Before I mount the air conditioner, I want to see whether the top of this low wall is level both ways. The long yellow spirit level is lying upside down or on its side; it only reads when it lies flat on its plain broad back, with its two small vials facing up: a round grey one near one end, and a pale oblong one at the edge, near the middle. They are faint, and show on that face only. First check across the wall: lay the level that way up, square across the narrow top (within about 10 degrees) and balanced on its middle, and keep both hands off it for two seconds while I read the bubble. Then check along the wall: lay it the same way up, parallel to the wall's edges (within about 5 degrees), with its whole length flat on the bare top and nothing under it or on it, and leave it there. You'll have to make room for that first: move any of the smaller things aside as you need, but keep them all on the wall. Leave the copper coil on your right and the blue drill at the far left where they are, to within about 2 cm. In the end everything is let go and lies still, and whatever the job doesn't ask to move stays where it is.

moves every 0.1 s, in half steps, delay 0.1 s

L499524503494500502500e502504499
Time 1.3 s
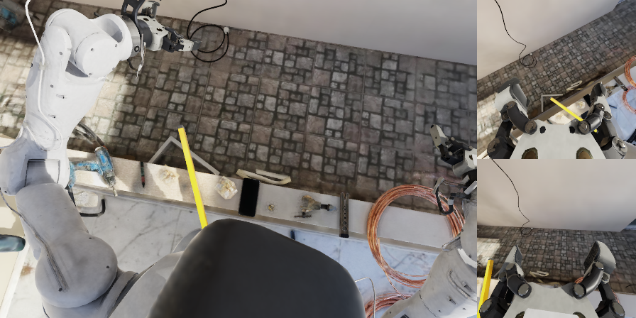C575 R617641309510524597599502489121e593682196 L463642371551560562577500436120e386649286

L499594509481496505500e504514499
L495692509462494513500e508530493
L484786491446490521500e511544489
L462848457436488529500e512552482
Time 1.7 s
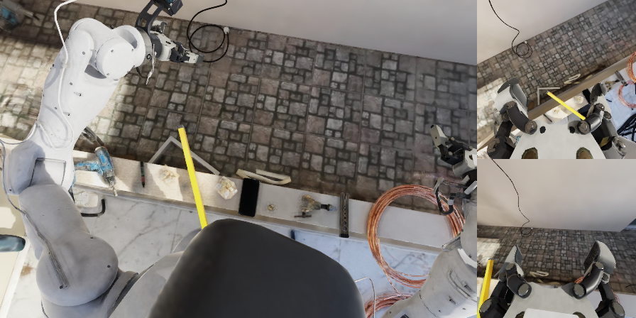C575 R617641309510524597599502489121e593682196 L462667372546572552579494439120e386652285

L469726459459492520500e508534488
L447736426456492526500e509538484
L415794381447490536500e510548477
L430732392457494528500e507538480
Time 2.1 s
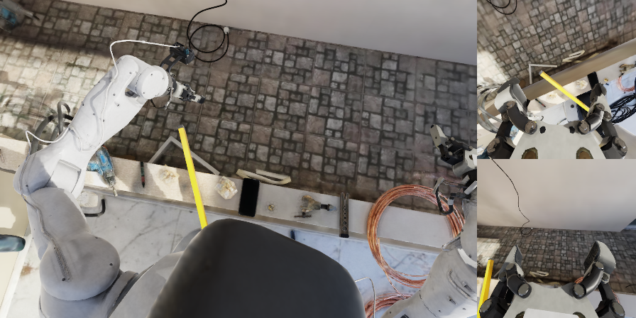C575 R617641309510524597599502489121e593682196 L456710365532589532583489446120e388659283

L416702374462494530500e504534477
L389716344458494536500e506540472
L411670365464498529500e506532476
L419622381475500523500e503524480
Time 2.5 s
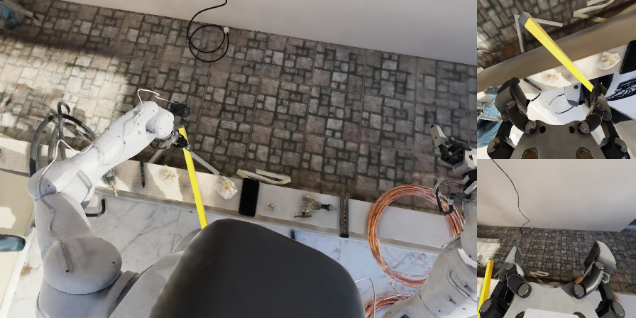C575 R617641309510524597599502489121e593682196 L435765334506600498589494454120e390668277

L418606388479500523500e503522480
L420594388476500522500e503522480
L467538453491500510500e503510490
L493506494
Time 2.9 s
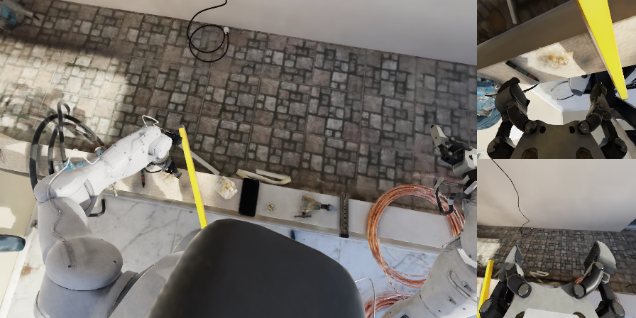C575 R617641309510524597599502489121e593682196 L422782315493599485589499454120e390672274

hold
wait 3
L500520496500508500487
L502538493500516500487
L502548489498520501490
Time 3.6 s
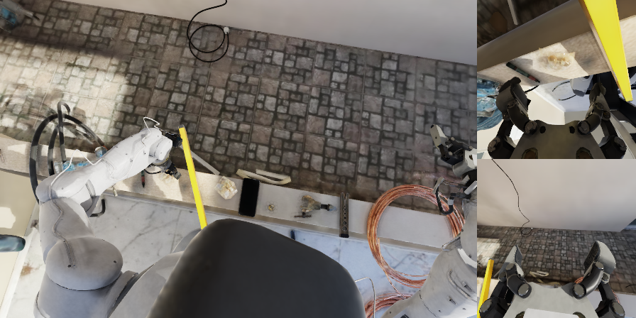C575 R617641309510524597599502489121e593682196 L421785314491599485587500451114e391673274

L499548492498518501500
L499548496498510501500
L497548499
L498544501
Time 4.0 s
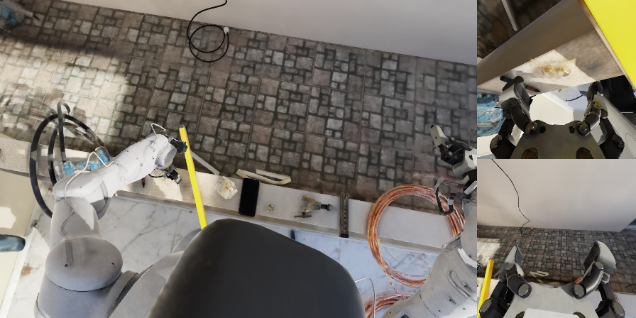C575 R617641309510524597599502489121e593682196 L421795313490598485582500442110e398678274

L497540499
L498524501
L498508501500500500460
L499500503502500499460
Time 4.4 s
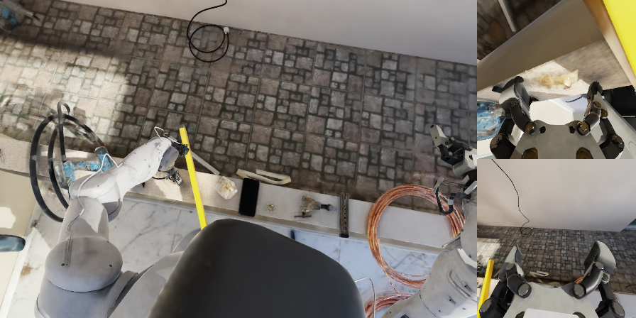C575 R617641309510524597599502489121e593682196 L421802312490598485582500442110e404681274

L498500501500500500460
L499500498500500500460
L500500500500500500460
L500500500500500500460
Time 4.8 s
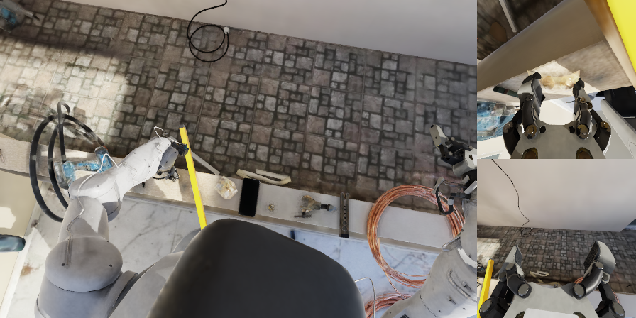C575 R617641309510524597599502489121e593682196 L421802313490598486582500442057e404681274

L500500500500500500460
L500500500500500500460
L498500501500500500460
L498484501
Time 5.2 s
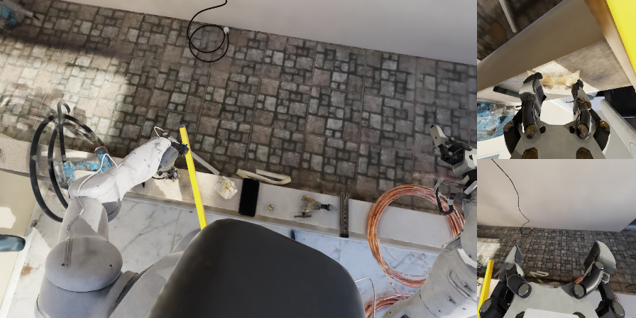C575 R617641309510524597599502489121e593682196 L421802313490598486582500442052e403681274

L500470500
L500464500
L502462499
L501476502
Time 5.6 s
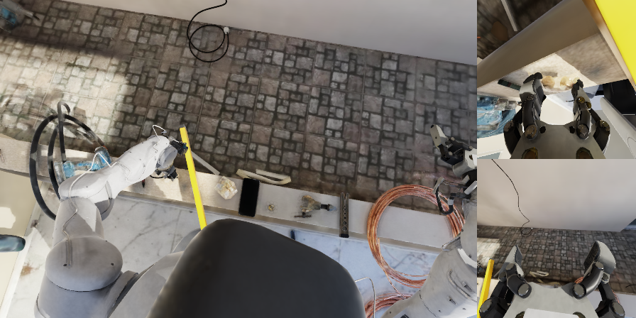C575 R617641309510524597599502489121e593682196 L421796312489598486582500442052e399679274

L503492501
hold
hold
hold
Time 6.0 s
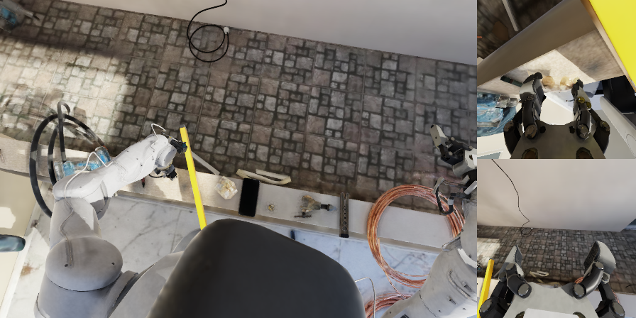C575 R617641309510524597599502489121e593682196 L421794313490598486581500442052e397677274

hold
L500468500
L500438500
L488414507502506499490
L478404504499512498490
L453438506500522500490
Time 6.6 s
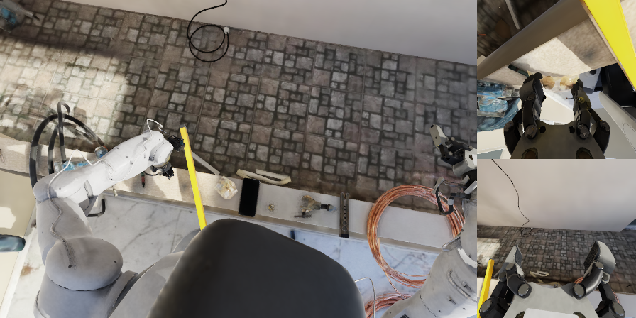C575 R617641309510524597599502489121e593682196 L419781312489598485580500440052e388671273

L436480506502530499490
L444500500500524500490
L441500497499524503490
L434500502500528500490
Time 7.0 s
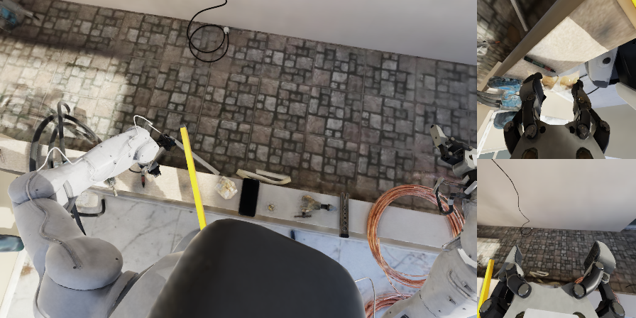C575 R617641309510524597599502489121e593682196 L410776313488598488570500429052e381664272

L438500501501522502490
L438502501499522503490
L434502500498530501490
L438500501499522503490
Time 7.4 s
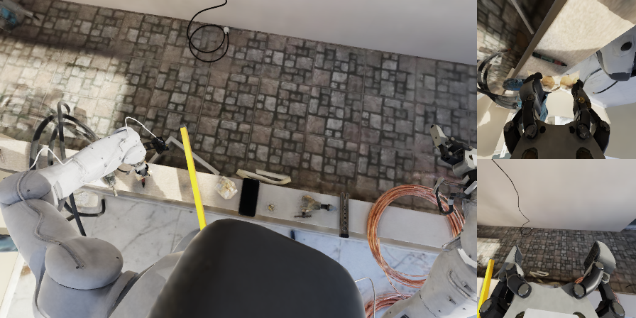C575 R617641309510524597599502489121e593682196 L398776314486599491553500415052e377659271

L437500499499522503490
L432502501500530500490
L435500499499522503490
L443514497499518503490
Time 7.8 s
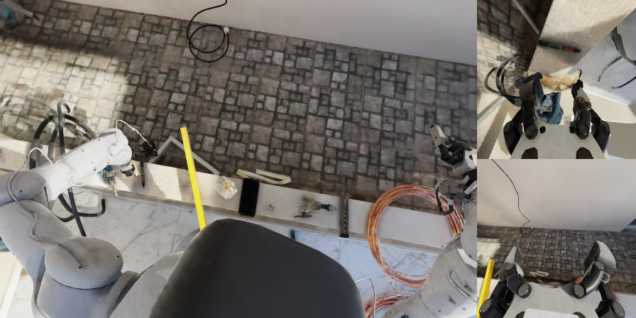C575 R617641309510524597599502489121e593682196 L385776315484599494537500407052e375656270

L447530501500524500490
L457548495499514503490
L483558494
L500564494
